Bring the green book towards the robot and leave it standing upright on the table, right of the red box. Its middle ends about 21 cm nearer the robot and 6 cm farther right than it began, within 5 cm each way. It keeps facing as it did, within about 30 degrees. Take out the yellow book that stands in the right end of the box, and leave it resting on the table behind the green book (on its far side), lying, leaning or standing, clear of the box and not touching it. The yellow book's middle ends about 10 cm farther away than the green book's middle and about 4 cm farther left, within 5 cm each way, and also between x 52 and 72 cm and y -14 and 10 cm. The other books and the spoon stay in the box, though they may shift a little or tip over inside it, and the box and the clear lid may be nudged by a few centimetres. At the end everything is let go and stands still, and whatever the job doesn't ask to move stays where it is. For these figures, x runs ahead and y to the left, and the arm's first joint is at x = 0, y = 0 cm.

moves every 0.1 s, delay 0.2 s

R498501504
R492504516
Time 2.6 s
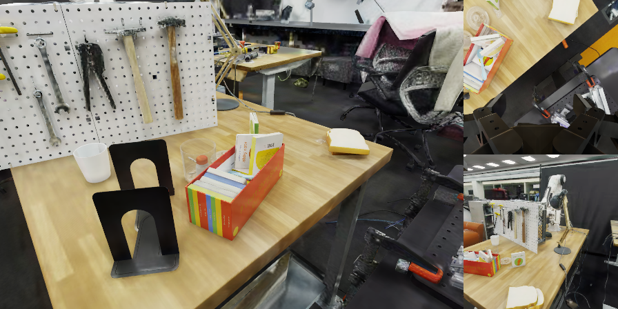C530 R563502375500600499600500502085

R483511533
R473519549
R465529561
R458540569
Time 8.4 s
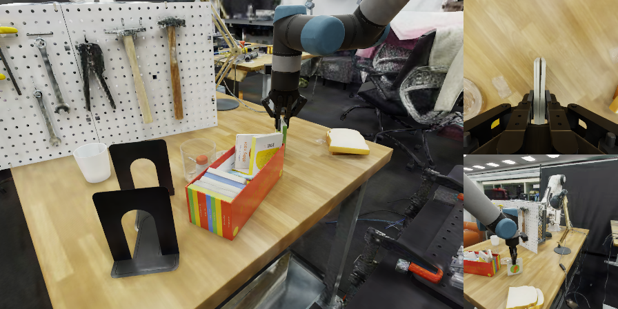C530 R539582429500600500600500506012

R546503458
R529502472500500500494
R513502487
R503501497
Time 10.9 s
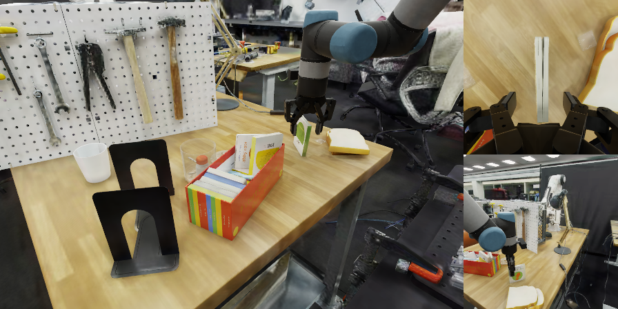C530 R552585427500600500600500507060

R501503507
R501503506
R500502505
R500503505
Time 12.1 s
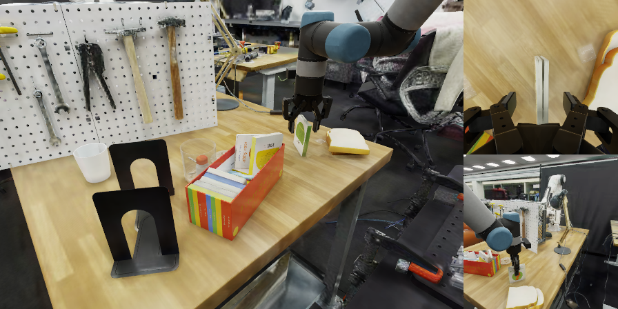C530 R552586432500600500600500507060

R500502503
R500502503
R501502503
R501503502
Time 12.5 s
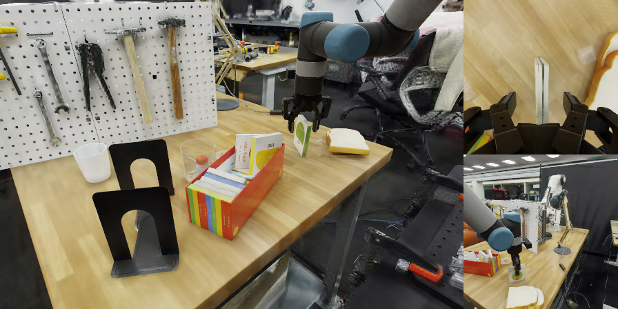C530 R552586433500600500600500507060

R501503502
R500503502500499500500
R500502502
R501502501
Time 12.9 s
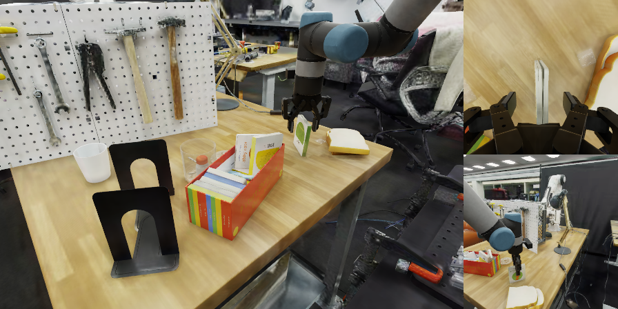C530 R552586434500600500600500507060

R501502500
R501502500
R501502499
hold
hold
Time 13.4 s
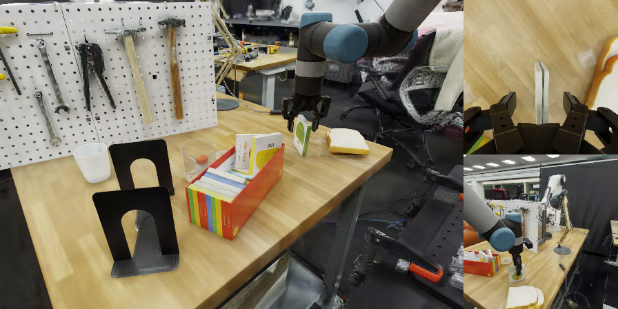C530 R552586434500600501600500507060

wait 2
R500500500499500500460
R500500500499500500460
R500499500500500500460
R500499500500500500460
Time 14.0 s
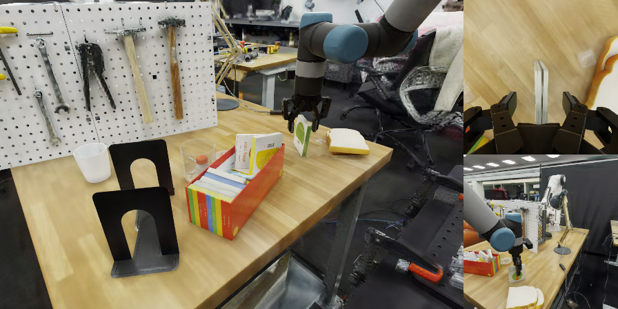C530 R552586434500600500600500507051

R500499500500500500472
R499498501500500500482
R500492501500500500488
R500486500500500500488
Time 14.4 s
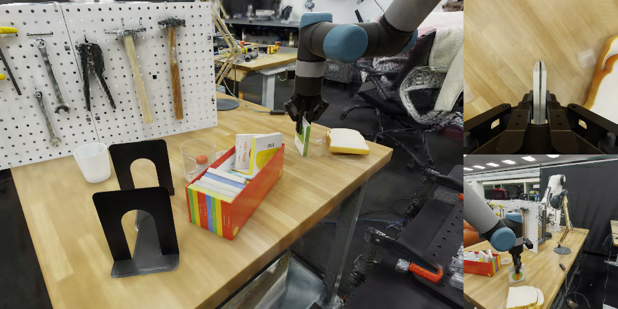C530 R552586434500600500600500507012

R500484500500500500488
R499490501
R499496501
R499498501
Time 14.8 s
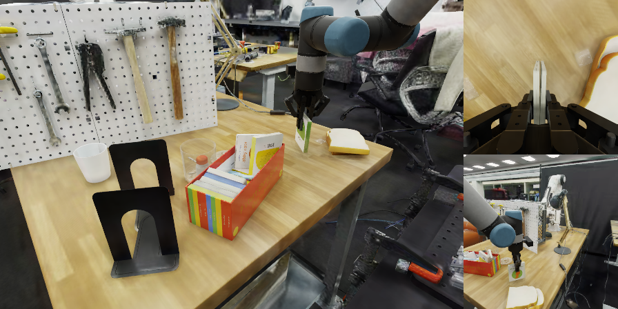C530 R552583434500600499600500507012

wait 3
R505500486
R518502454
R529504425501501500490
R528503430
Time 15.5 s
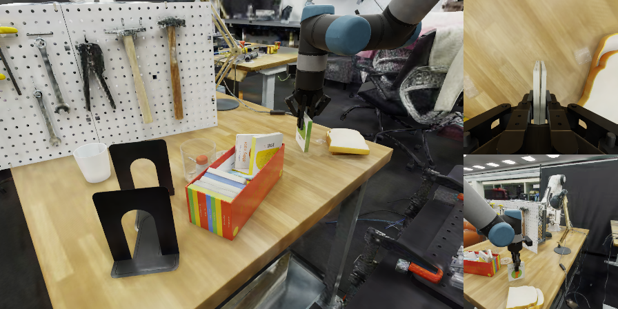C530 R553583431500600499600500507012

R515501463
R504500491
hold
hold
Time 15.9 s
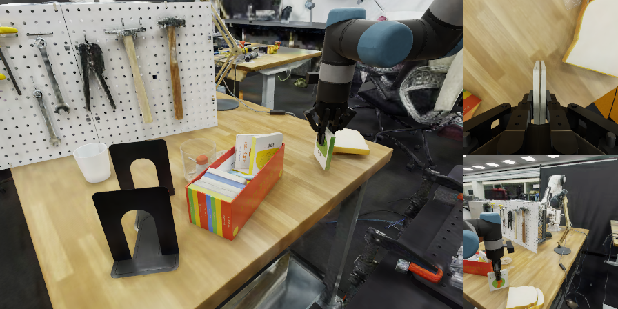C530 R561584410500600500600500507012

hold
R500501500
R500502500
R500503500
R501504500
R501504500
R501504499
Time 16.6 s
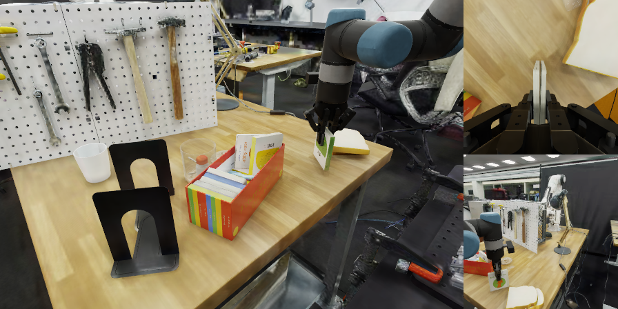C530 R561584411500600500600500506012

R500504499
R500504499
R500504499
R500503499
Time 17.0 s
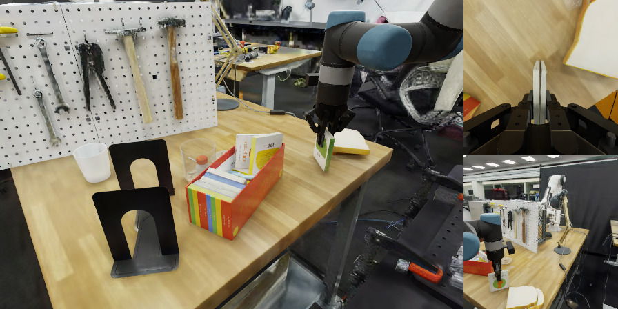C530 R561585411500600501600500506012

R500503499
R500503499
R500502498
R500501498
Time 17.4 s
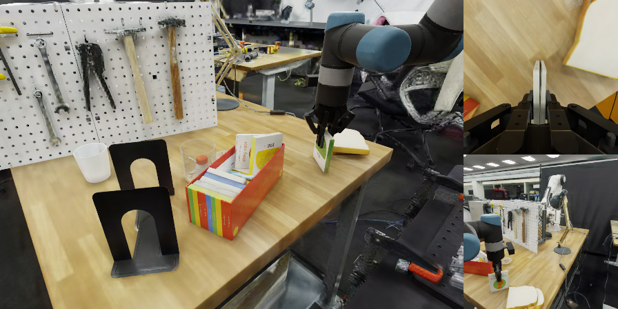C530 R561586411500600501600500506012

R500501499
R500501499499501500518
R500500499499501500518
R500499499500500500518
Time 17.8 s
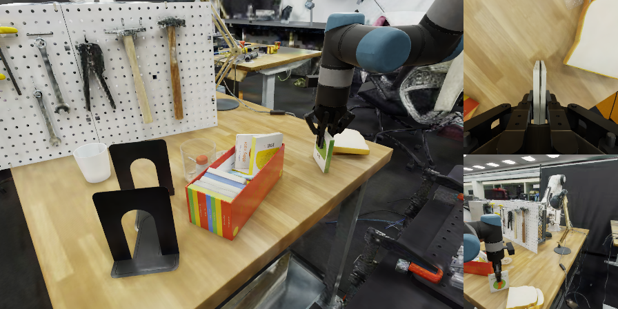C530 R561586411500600500600500506012

R500499500500500500509
R500493501
R500487501
R500482501
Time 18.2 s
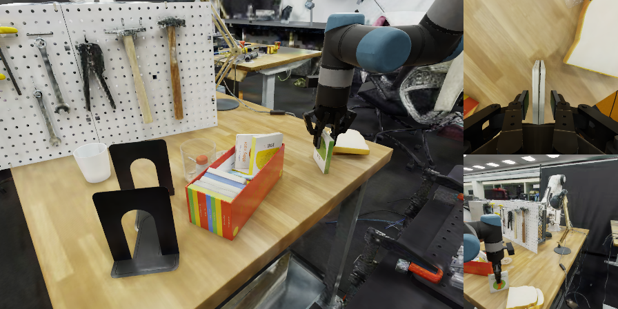C530 R561586410500600500600500506030

R500483500
R500486501
R500486501
R500485501
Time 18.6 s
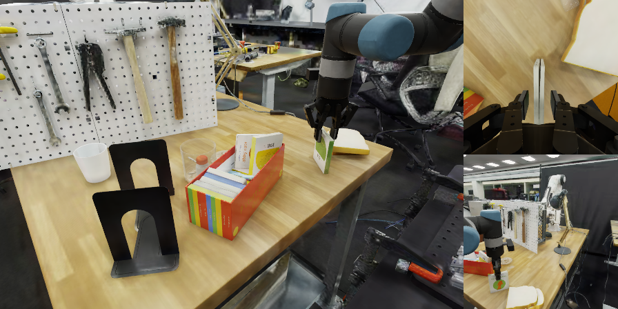C530 R561581410500600499600500506030

R500482501
R500482501
R500486501
R500492501
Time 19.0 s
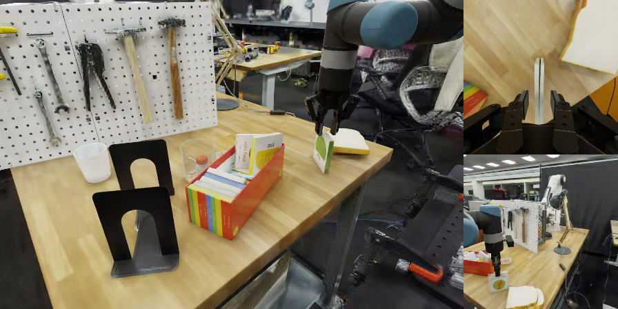C530 R561575410500600499600500506030

R500497501
hold
hold
hold
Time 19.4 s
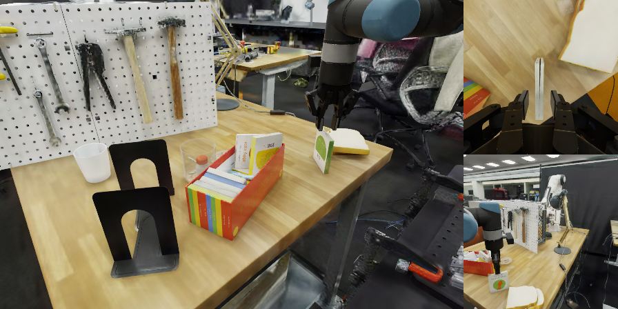C530 R561573411500600499600500506030

hold
R499499500
R496499499500502500500
R492498498500506500500
R487497497500509500500
R483496495500512500500
R478495493500514500500
R475494492500516500500
